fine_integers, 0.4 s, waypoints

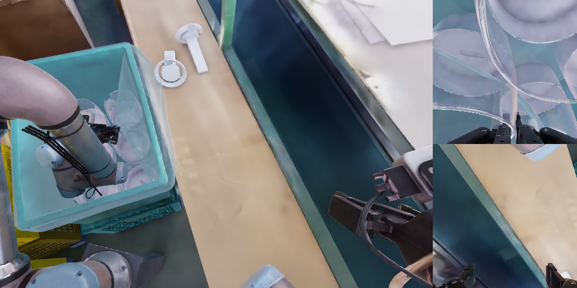R 256 -193 415, 48 -1 -88, -2 100 -2, 87. L 506 494 -137, 72 -15 -68, 28 96 9, 7. Camera 150 31 740, 41 3 -91, 22 -97 6
25555,-19315,41505,-334,26455,-194,8750,50624,49382,-13700,3677,22829,-438,742

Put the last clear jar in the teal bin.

25555,-19313,41508,-333,26455,-194,8760,50618,49380,-13763,3698,22820,-418,3172
